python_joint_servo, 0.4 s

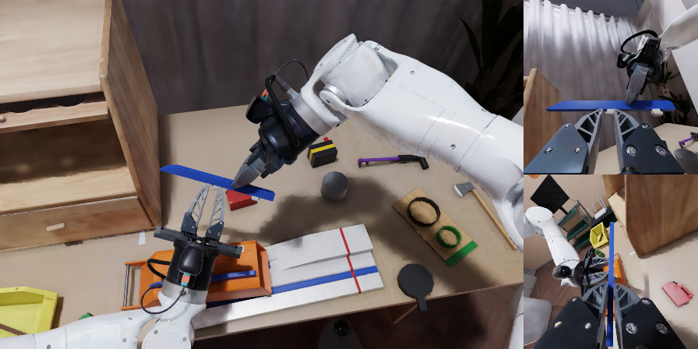R joints 0 -50 -5 -75 70 45 65, 442 -25 254, -23 74 -63, 84 -17 -51, 8. L joints 39 -48 19 -106 -16 -28 74, 437 22 236, 84 -38 38, -33 -92 -19, 14. Camera 88 -12 817, 54 -8 -84, -14 -99 0
right.servo_j([-0.007, -0.870, -0.094, -1.310, 1.224, 0.789, 1.128])
right.gripper.move(0.008)
left.servo_j([0.678, -0.843, 0.328, -1.844, -0.274, -0.485, 1.286])
left.gripper.move(0.014)

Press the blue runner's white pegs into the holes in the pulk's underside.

right.servo_j([-0.004, -0.872, -0.101, -1.309, 1.226, 0.788, 1.131])
right.gripper.move(0.000)
left.servo_j([0.678, -0.847, 0.328, -1.833, -0.267, -0.490, 1.290])
left.gripper.move(0.024)
